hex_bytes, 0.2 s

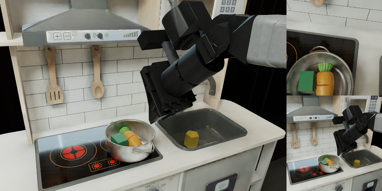R 45 247 436, -41 69 59, 82 0 57, 30. Camera 421, 2 41 91, 100 -5 0

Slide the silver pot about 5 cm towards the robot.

7EF7E87BA8127E97EE9A2
